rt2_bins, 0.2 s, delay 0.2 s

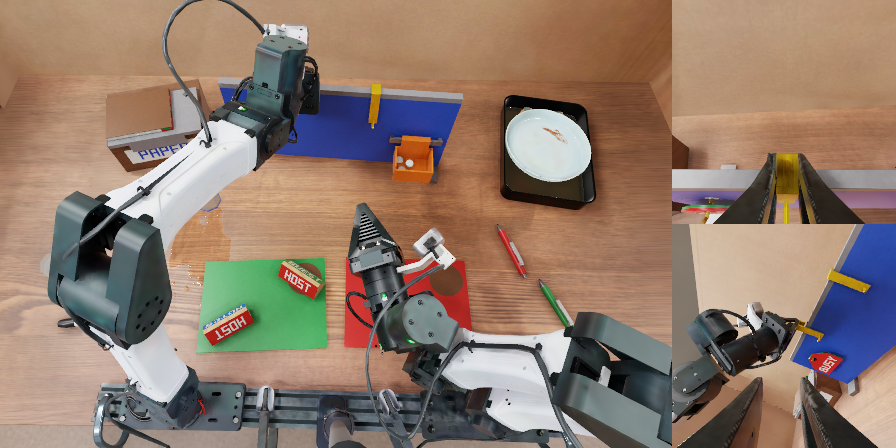R 246 -44 243, 96 25 16, 23 -28 -93, 27. L 515 73 252, 89 -7 -45, -7 -100 1, 15. Camera -47 1 799, 45 0 -89, 1 -100 1

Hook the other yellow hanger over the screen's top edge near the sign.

0 128 128 128 128 128 128 185 129 128 123 129 130 129 255
